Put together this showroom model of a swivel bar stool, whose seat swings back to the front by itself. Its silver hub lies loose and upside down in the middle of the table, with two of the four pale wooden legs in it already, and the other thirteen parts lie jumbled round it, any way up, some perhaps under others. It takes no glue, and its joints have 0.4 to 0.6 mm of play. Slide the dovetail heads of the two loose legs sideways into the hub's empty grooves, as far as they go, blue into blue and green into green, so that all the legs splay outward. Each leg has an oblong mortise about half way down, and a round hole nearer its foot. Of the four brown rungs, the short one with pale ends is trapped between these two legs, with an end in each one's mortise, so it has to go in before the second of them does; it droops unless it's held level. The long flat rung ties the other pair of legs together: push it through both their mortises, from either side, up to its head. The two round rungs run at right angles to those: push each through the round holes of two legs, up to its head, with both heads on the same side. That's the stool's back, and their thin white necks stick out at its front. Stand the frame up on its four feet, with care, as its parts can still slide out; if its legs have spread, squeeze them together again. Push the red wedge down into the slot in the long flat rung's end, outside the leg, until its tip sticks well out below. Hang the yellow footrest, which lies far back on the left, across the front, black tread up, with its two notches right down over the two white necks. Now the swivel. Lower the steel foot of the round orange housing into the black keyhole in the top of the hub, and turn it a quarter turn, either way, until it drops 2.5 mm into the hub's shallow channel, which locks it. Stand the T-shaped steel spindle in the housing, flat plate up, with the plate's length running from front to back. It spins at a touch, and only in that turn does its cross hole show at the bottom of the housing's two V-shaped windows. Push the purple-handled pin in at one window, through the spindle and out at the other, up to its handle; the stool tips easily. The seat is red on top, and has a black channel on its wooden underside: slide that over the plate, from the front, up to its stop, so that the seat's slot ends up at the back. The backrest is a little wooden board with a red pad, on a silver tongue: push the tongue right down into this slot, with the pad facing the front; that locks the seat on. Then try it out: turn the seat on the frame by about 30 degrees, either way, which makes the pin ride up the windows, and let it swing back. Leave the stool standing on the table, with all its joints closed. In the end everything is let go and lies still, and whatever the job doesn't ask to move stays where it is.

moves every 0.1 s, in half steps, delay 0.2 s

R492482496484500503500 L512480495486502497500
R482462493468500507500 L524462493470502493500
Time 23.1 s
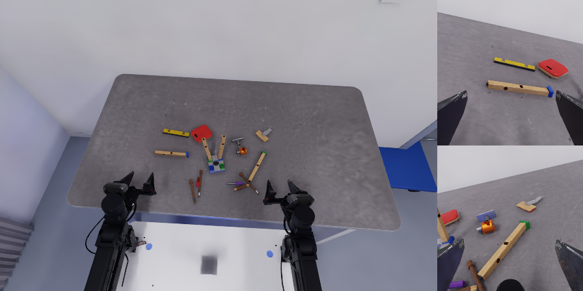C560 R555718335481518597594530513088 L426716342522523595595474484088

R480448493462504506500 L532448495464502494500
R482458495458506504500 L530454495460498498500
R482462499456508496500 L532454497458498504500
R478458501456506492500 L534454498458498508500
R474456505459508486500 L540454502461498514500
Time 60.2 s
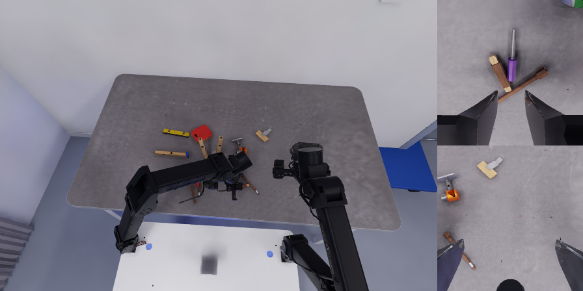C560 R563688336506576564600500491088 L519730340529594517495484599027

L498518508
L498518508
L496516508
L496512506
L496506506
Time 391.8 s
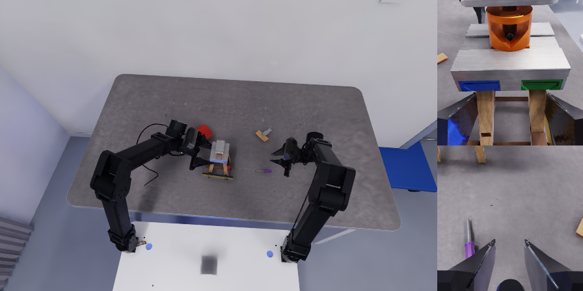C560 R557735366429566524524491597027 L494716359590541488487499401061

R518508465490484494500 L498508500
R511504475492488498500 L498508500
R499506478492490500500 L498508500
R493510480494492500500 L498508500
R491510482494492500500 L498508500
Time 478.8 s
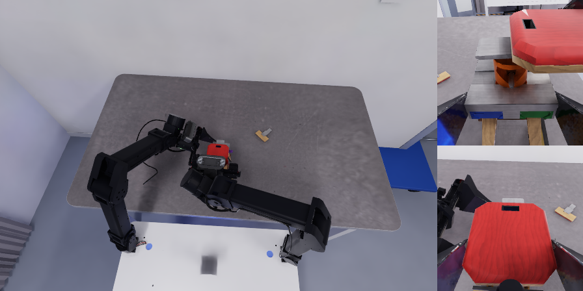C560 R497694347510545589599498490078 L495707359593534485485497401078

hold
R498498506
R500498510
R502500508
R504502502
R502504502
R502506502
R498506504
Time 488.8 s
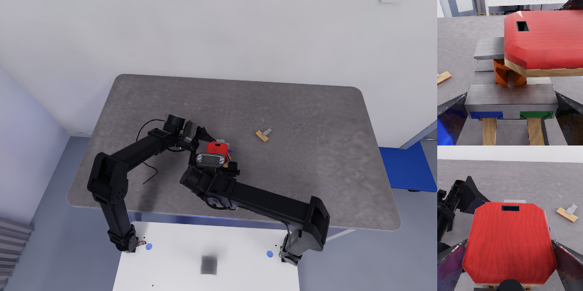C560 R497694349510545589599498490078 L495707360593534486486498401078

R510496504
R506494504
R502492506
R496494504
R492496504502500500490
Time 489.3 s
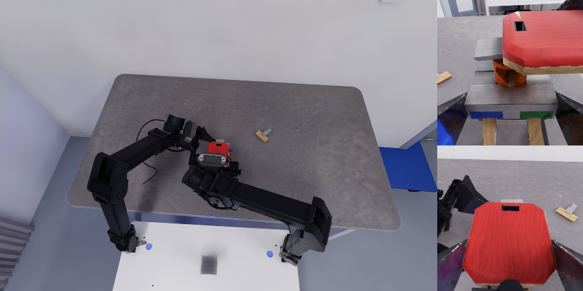C560 R498694349510546588599498490078 L495707360593534486486498401078

R494502504
R496504506
R500502506
R504500506
R504500506
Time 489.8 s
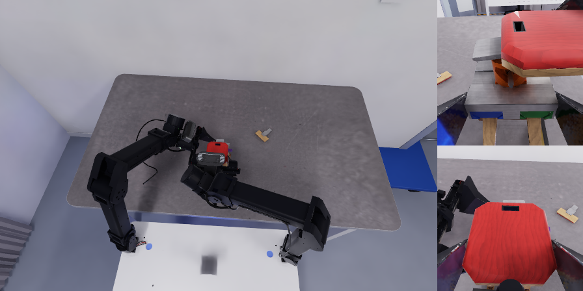C560 R497694349509545589600498491078 L495707360593534486486498401078

R504500506
R504500506
R504500506
R504500506
R504500504
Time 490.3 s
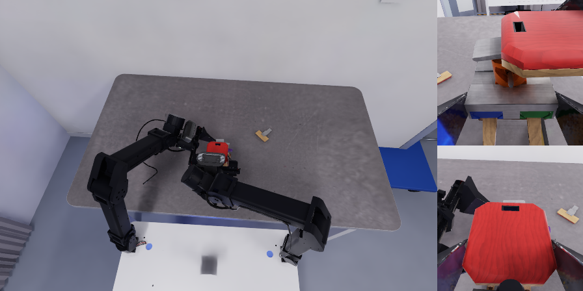C560 R497694349509545589600498491078 L495707360593534486486498401078

R504500504
R502500504
R502500504
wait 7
R498498496502500500490
R494496492
R491496488504498500490
R489494486
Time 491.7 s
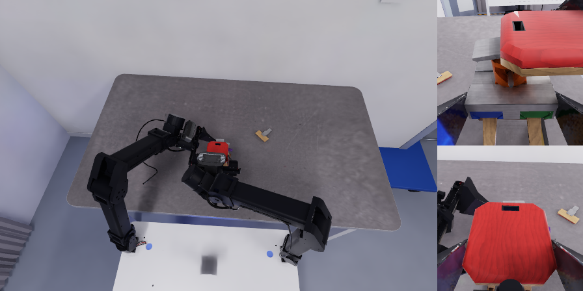C560 R497694350509545589600499491078 L495707360593534486486498401078

R497492488500498500490
R506492492494498500490 L502498506
R504490492494498502490 L500498506
R502492494 L498498506
R498494494 L498500506
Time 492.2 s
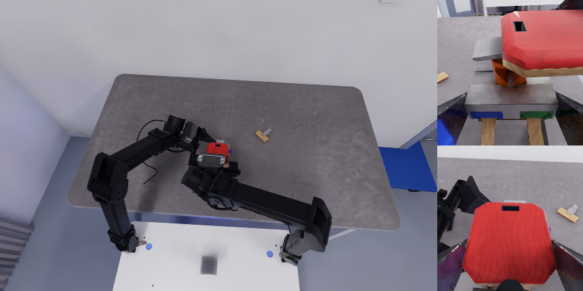C560 R497694348509546588600498491078 L495707359593534485485497401078

R498494494 L498500506
R498494494 L498498506
R498494492 L500500506
R496496494 L498500506
R498496496 L498500504
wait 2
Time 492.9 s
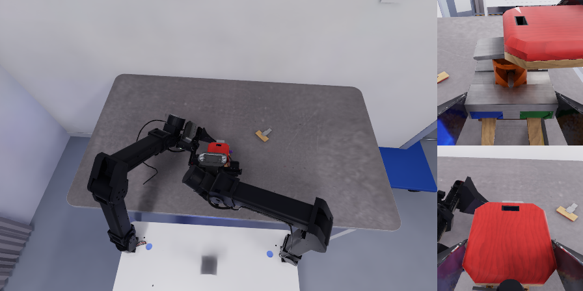C560 R498693348508547588600499491078 L495707359593534485485497401078

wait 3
R498498496502500498490
R494496490504498500490
R492496490
R498502490502504500490
R504508492502508498490
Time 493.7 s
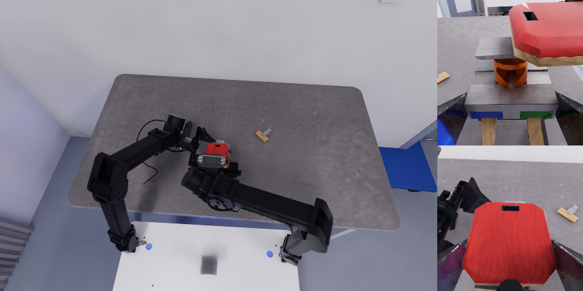C560 R497692347508546589600499492078 L495707359593534485485497401078

R506510494500506498490
R504506498
hold
hold
hold
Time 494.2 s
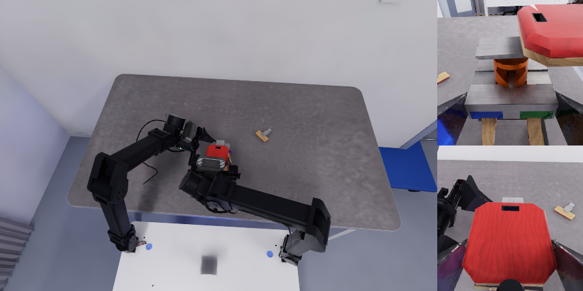C560 R497692345510545589599498489078 L495707359593534485485497401078

R500504504
R502504510
R500504508
R500504504
R500506500
R500506500
R500506500
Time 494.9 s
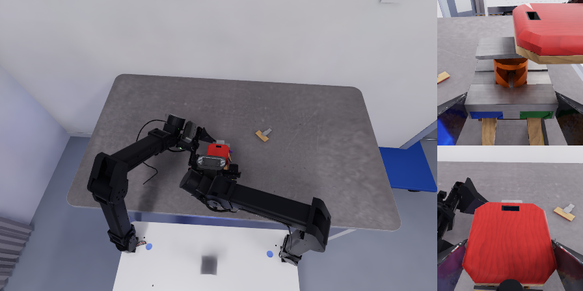C560 R497692346511544589599499489078 L495707359593534485485497401078

hold
hold
hold
hold
hold
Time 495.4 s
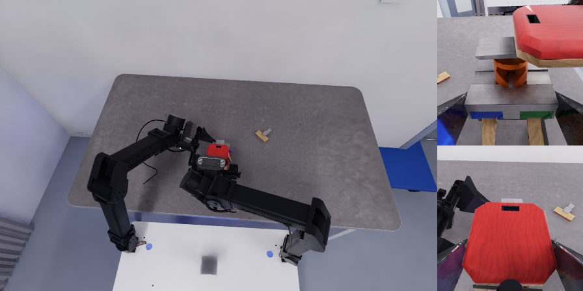C560 R497693346511545589599498489078 L495707359593534485485497401078

hold
hold
R500502504
R500502508
R500502506
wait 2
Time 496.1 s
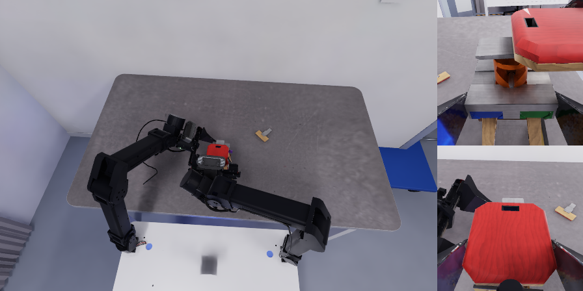C560 R497693347510545589599498489078 L495707359593534485485497401078

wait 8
R500502500
hold
R498500500
hold
hold
hold
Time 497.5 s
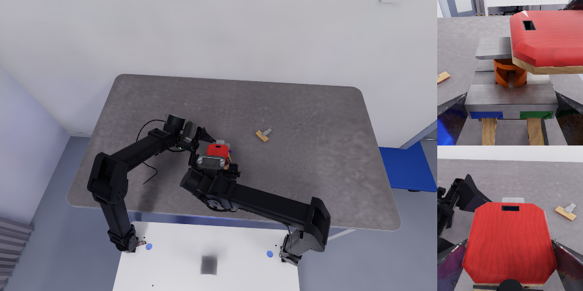C560 R497694347510545589599498489078 L495707359593534485485497401078

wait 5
R502498500
R502498500502502500490
R500498504
R502498508
R503498512
R503498514
R501500512
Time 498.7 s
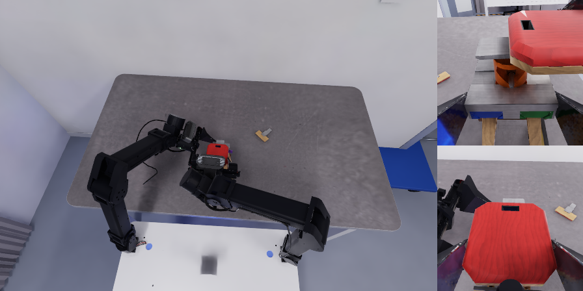C560 R497693348511545589599499489078 L495707359593534485485497401078

R501502512
R500504510
R500502506
R500502504
R500502504
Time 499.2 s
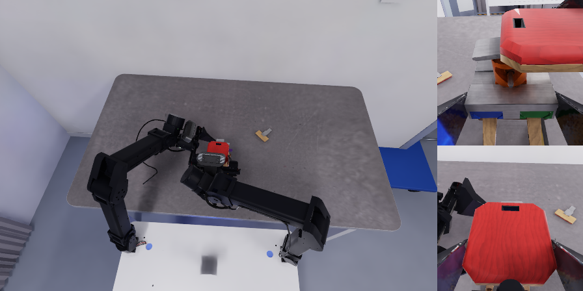C560 R497693349511545589599498489078 L495707360593534486486498401078

R500502504
R500502504
R500500504
hold
hold
hold
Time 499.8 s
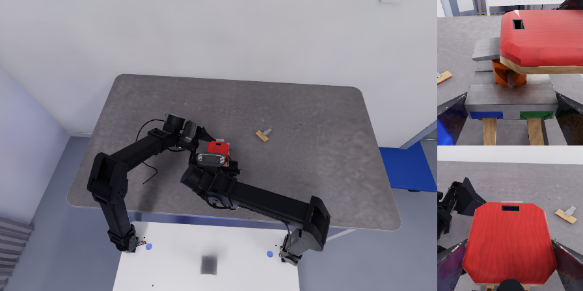C560 R497694350511544589599498489078 L495707360593534486486497401078

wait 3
R496498496502498500490
R494496492
R491494488504498500490
R489494486
R499492488498498500490
R508490492492498500490 L502500504
R508492492492498500490 L500500506
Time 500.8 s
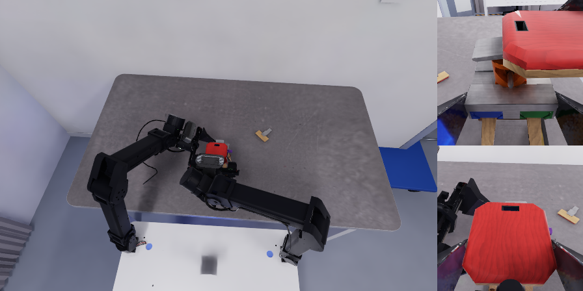C560 R496694348509544589600498490078 L495707359593534485485497401078

R504494492 L500500506
R502496494 L500498506
R502496494 L500498506
R502496494 L500500506
R500496494 L500500504
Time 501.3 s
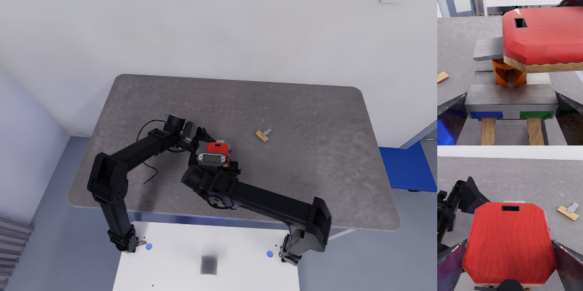C560 R497693348509547588600499491078 L495707359593534485485497401078

R500496494 L500500504
R502498496
hold
hold
hold
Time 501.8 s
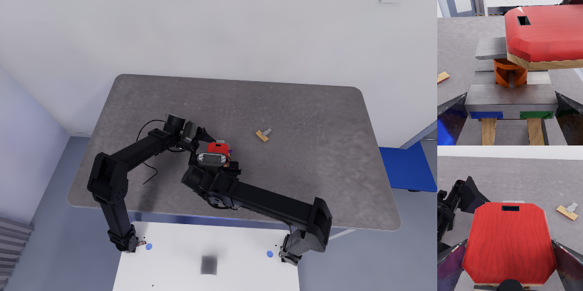C560 R497693348509548588600499491078 L495707359593534485485497401078

hold
R498500498504500500490
R496502498506500500490
R496504498506502500490
R500506498
R502506500
R500504500
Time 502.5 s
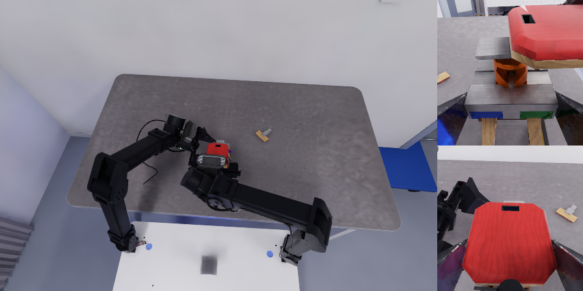C560 R497693347510545589600498490078 L495707359593534485485497401078

hold
hold
R500502502500502500490
hold
hold
hold
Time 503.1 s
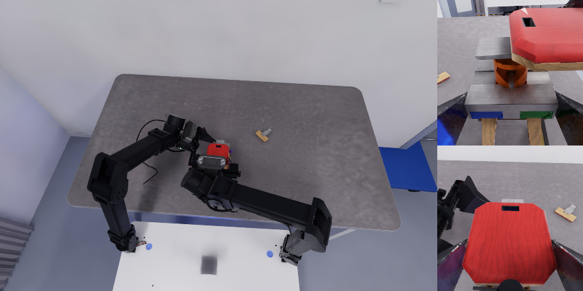C560 R497694347510545589599498490078 L495707359593534485485497401078

hold
hold
hold
R500502502
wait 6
R500500498
R500500502
R502502508
R500500510
R500502510
R500502510
R501502512
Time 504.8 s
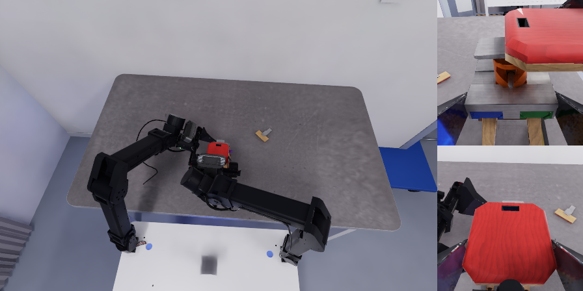C560 R497693349511544589599498489078 L495707360593534486486498401078

R498504508 L500500496
R498502504 L500500496
R498502504 L500500494
R496502502 L500500496
R496502502 L500500496
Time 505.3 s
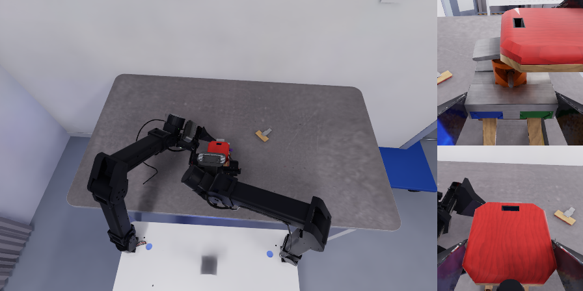C560 R498693350511544589599497490078 L495707360593534486486497401078

R498502504 L500500496
R498502502 L500500496
R498502502 L500500496
L500500496
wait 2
L502500496
hold
R496498496502500500490
R494498492502498500490
R491496488504498500490
R491494486504498498490
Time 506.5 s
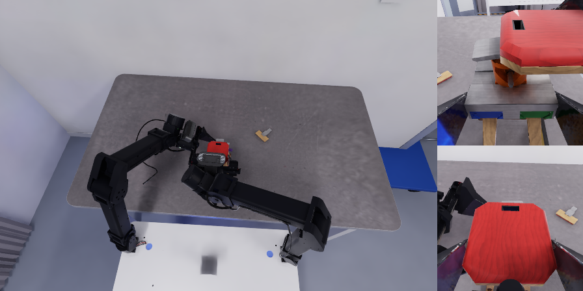C560 R497694350510545589599498490078 L495707360593534486486498401078

R499492488498498500490
R510490492492498500490
R508492492494498500490
R506492492
R504496492
